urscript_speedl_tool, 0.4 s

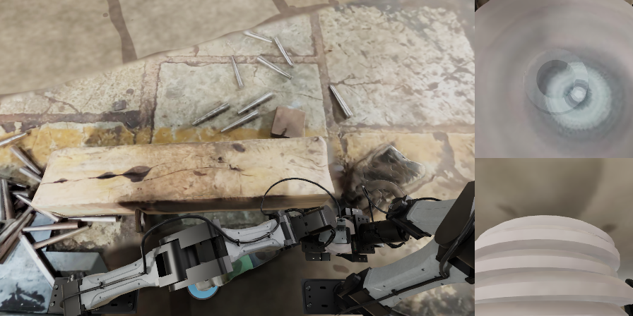R 316 867 86, -53 85 0, 0 -1 -100, 98. L 276 861 89, 68 73 -2, -2 -1 -100, 98. Camera 934, 2 93 36, 100 -2 0

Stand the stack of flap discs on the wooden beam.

speedl(in_tool([0.000, -0.001, 0.000, 0.00, 0.00, 0.00]), a=5) # right
rq_move(32) # right
speedl(in_tool([0.012, 0.000, 0.012, -0.01, 0.01, -0.01]), a=5) # left
rq_move(31) # left
